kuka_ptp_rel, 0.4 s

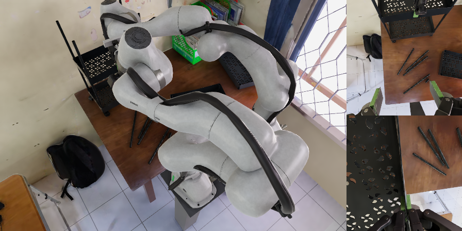R joints 25 54 14 -51 -3 104 123, 643 216 325, -8 12 -99, -100 -5 7, 4. L joints 6 -64 6 -161 1 127 9, 347 292 534, 48 1 -88, 3 -100 0, 87. Camera -285 499 1219, 46 -32 -83, -57 -82 -1

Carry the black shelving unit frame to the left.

R: PTP_REL {A1 -0.03, A2 -0.03, A3 0.01, A4 -0.01, A5 0.01, A6 0.03, A7 0.29}
R: GRIP(40.5)
